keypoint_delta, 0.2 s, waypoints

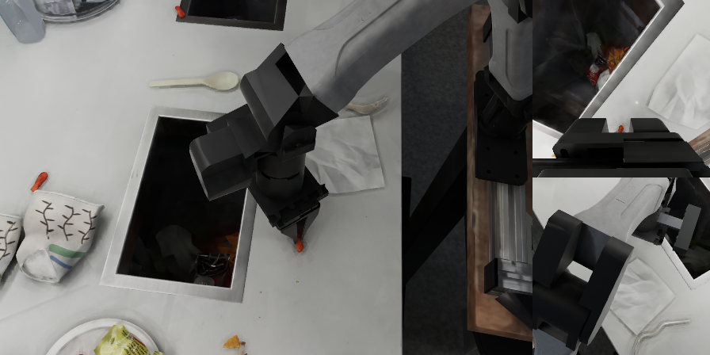R 40 633 251, 1 100 0, 85 -1 52, 6. Camera 650, 0 88 47, 100 0 0

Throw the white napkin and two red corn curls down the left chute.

R462466520481497495468501498
